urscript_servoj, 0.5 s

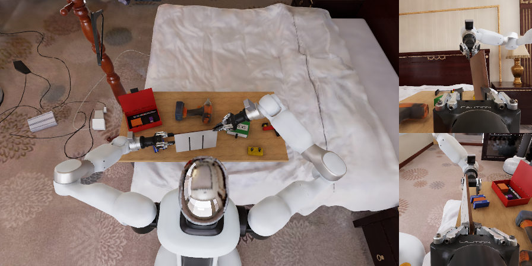R joints 24 37 -49 89 54 -19 -70, 463 -44 358, -13 81 -58, 99 16 0, 10. L joints -18 -21 84 -86 -92 -39 64, 441 149 286, 15 -99 8, -99 -15 -1, 39. Camera -168 6 1376, 51 2 -86, 5 -100 1
servoj([0.4217, 0.6440, -0.8569, 1.5582, 0.9344, -0.3304, -1.2297]) # right
rq_move(229) # right
servoj([-0.3151, -0.3621, 1.4701, -1.5057, -1.5986, -0.6761, 1.1227]) # left
rq_move(156) # left

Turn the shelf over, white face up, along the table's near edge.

servoj([0.4231, 0.6437, -0.8548, 1.5560, 0.9346, -0.3309, -1.2223]) # right
rq_move(255) # right
servoj([-0.3099, -0.3632, 1.4644, -1.5081, -1.5944, -0.6733, 1.1220]) # left
rq_move(154) # left
